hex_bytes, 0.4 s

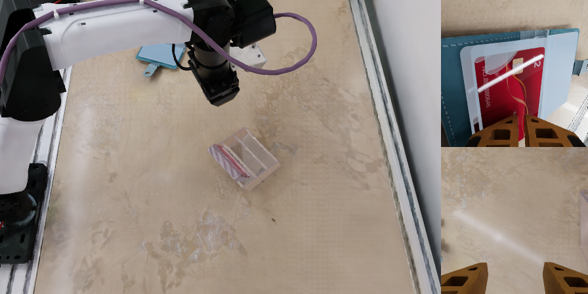R -9 627 443, 1 98 21, 48 17 -86, 40. L -130 727 704, -18 71 -68, -18 -70 -69, 0. Camera 753, 1 90 44, 100 -1 0

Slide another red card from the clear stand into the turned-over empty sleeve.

803A4678D68C71D60B90F800800800800800800FFF
